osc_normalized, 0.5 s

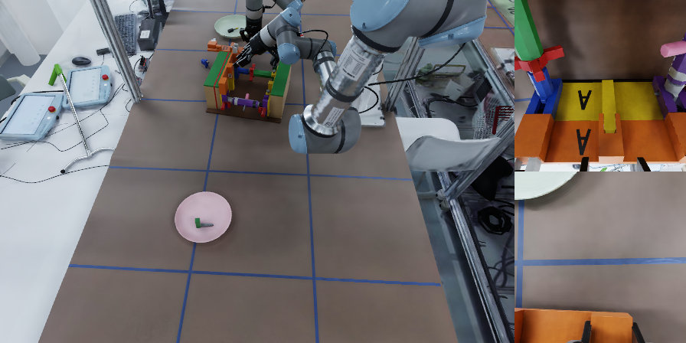R 456 -327 87, 3 -13 -99, -100 6 -3, 41. L 511 -56 189, 69 -13 -71, 18 98 -1, 50. Camera 377 1112 1026, 3 -58 -82, -100 -4 0

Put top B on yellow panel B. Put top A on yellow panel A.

[-0.004, 0.028, 0.150, 0.231, -0.127, 0.171, 1.00, -0.012, 0.002, 0.020, 0.000, 0.000, 0.000, -0.15]
